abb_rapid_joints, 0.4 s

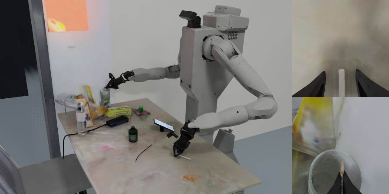R joints 14 -41 -10 100 -26 -33 -10, 570 -577 175, 82 -32 -47, -16 -92 35, 2. L joints -26 49 -3 -109 -4 37 49, 362 350 13, 21 -31 -93, -82 -57 0, 41. Camera 1059 1694 926, -33 -88 -34, -94 35 0
T_ROB_R: MoveAbsJ [13.7,-41.1,-10.0,100.0,-26.4,-33.5,-9.9], vmax, fine, tool0;
T_ROB_R: g_MoveTo 1.7;
T_ROB_L: MoveAbsJ [-26.3,49.2,-2.6,-109.1,-4.1,37.1,49.3], vmax, fine, tool0;
T_ROB_L: g_MoveTo 40.8;

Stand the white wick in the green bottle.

T_ROB_R: MoveAbsJ [13.2,-41.6,-9.7,99.9,-27.1,-34.0,-10.4], vmax, fine, tool0;
T_ROB_R: g_MoveTo 22.4;
T_ROB_L: MoveAbsJ [-26.3,49.0,-2.7,-108.8,-4.3,36.7,48.9], vmax, fine, tool0;
T_ROB_L: g_MoveTo 41.0;
